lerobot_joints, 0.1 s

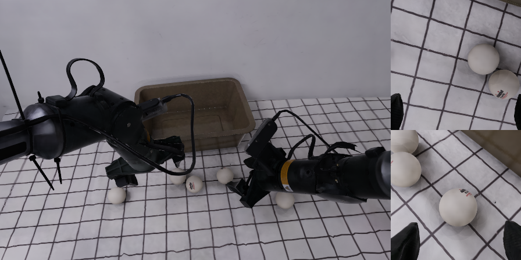R joints 28 99 -40 -50 -17 27, 332 -65 65, 49 51 -70, 78 -61 11, 62. L joints -32 94 -64 3 46 -55, 318 117 112, 27 -9 -96, 33 -93 18, 85. Camera 10 16 551, 69 3 -73, 0 -100 -4
{"right_j1.pos": 27.8, "right_j2.pos": 99.2, "right_j3.pos": -40.3, "right_j4.pos": -49.8, "right_j5.pos": -16.5, "right_j6.pos": 27.3, "right_grip.pos": 61, "left_j1.pos": -31.7, "left_j2.pos": 93.9, "left_j3.pos": -64.4, "left_j4.pos": 3.3, "left_j5.pos": 46.1, "left_j6.pos": -55.0, "left_grip.pos": 85}

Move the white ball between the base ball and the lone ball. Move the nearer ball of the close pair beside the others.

{"right_j1.pos": 21.9, "right_j2.pos": 100.1, "right_j3.pos": -39.2, "right_j4.pos": -60.8, "right_j5.pos": -25.7, "right_j6.pos": 34.7, "right_grip.pos": 63, "left_j1.pos": -34.5, "left_j2.pos": 101.5, "left_j3.pos": -73.1, "left_j4.pos": 6.7, "left_j5.pos": 49.8, "left_j6.pos": -66.9, "left_grip.pos": 80}
